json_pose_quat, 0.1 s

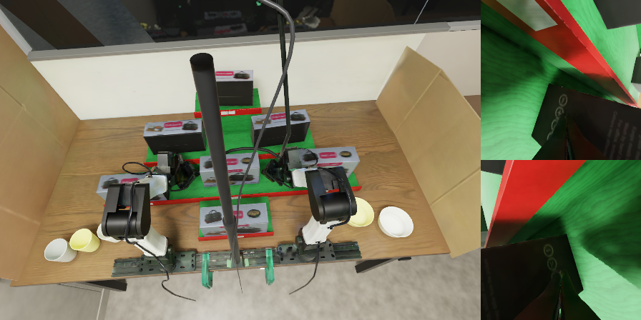R 336 -133 56, 48 56 -68, -30 -62 -72, 0. L 345 146 71, 50 -53 -69, 33 -62 71, 0. Camera -188 -26 972, 54 -1 -84, -6 -100 -3
{"right": {"position": [0.336, -0.133, 0.056], "rotation": [0.362, -0.884, 0.241, -0.170], "gripper": 0.000}, "left": {"position": [0.345, 0.146, 0.071], "rotation": [0.352, 0.881, 0.257, 0.181], "gripper": 0.000}}

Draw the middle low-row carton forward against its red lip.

{"right": {"position": [0.331, -0.119, 0.045], "rotation": [0.378, -0.883, 0.235, -0.151]}, "left": {"position": [0.327, 0.135, 0.045], "rotation": [0.354, 0.888, 0.253, 0.152]}}
